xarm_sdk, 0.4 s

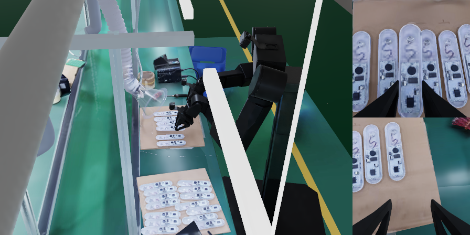R 350 -265 56, 56 4 -83, 8 -100 0, 57. L 383 -62 37, 56 8 -83, 16 -99 2, 32. Camera 163 1561 1213, 11 -82 -56, -99 -14 0
right.set_servo_cartesian([350.4, -264.7, 55.5, 179.8, -34.3, 4.8])
right.set_gripper_position(486)
left.set_servo_cartesian([383.1, -61.5, 36.8, 178.7, -34.4, 10.0])
left.set_gripper_position(276)

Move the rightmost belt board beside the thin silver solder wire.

right.set_servo_cartesian([350.5, -264.6, 55.9, 179.9, -34.3, 4.7])
right.set_gripper_position(495)
left.set_servo_cartesian([382.1, -59.1, 32.3, 179.5, -34.3, 9.6])
left.set_gripper_position(175)
